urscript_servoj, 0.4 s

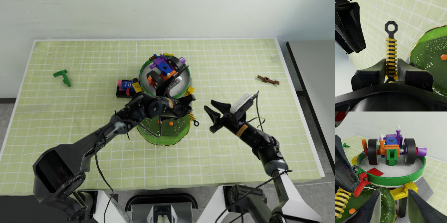R joints -12 66 -25 -76 -51 52, 299 -185 229, 75 61 -24, 63 -77 1, 28. L joints -46 103 -88 -22 41 -56, 293 -102 213, 24 -62 -75, -26 70 -66, 17. Camera -3 1 868, 41 -4 -91, -4 -100 3
servoj([-0.2146, 1.1468, -0.4286, -1.3338, -0.8984, 0.9103]) # right
rq_move(186) # right
servoj([-0.8038, 1.7897, -1.5338, -0.3885, 0.7144, -0.9739]) # left
rq_move(213) # left

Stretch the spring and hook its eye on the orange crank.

servoj([-0.2149, 1.1497, -0.4286, -1.3338, -0.9027, 0.9103]) # right
rq_move(183) # right
servoj([-0.7596, 1.7416, -1.4981, -0.4306, 0.7302, -1.0216]) # left
rq_move(255) # left
